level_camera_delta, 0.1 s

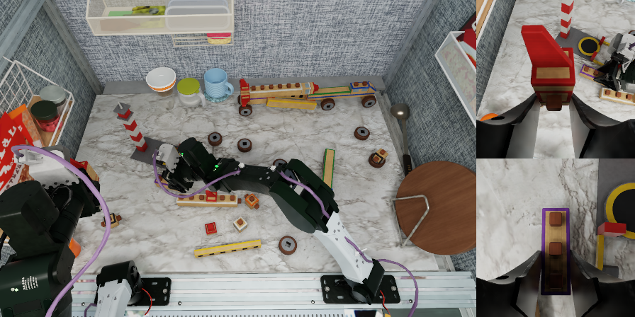R -229 817 435, -83 51 21, 24 1 97, 32. L -340 557 289, -17 37 91, 98 -1 18, 31. Camera 859, -2 84 54, 100 2 0

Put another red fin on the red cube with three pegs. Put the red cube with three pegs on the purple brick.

R500491497500499501468 L499493504503500501469
